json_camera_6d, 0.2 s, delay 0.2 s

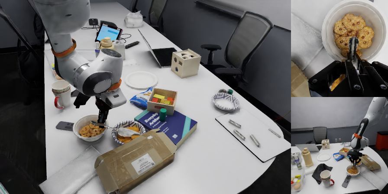R -189 120 807, -23 78 58, 3 -59 80, 13. Camera 655, 3 -80 -59
{"arm": {"position": [-0.189, 0.120, 0.807], "rotation": [-0.972, -0.205, -0.117, 0.029, -0.594, 0.804], "gripper": 0.013}}

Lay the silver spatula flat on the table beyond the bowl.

{"arm": {"position": [-0.200, 0.093, 0.800], "rotation": [-0.972, -0.204, -0.116, 0.029, -0.593, 0.805], "gripper": 0.000}}
